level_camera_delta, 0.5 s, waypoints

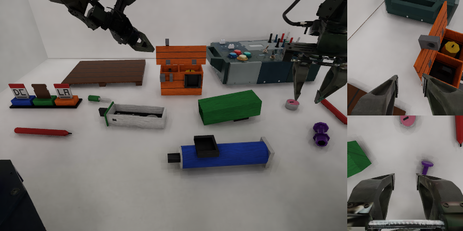R 289 234 382, 0 100 1, 95 0 -32, 35. L -79 198 612, 69 61 38, 47 1 -88, 29. Camera 324, -1 60 80, 100 1 0

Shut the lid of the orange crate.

R531523471499515500499 L500500500500500500499
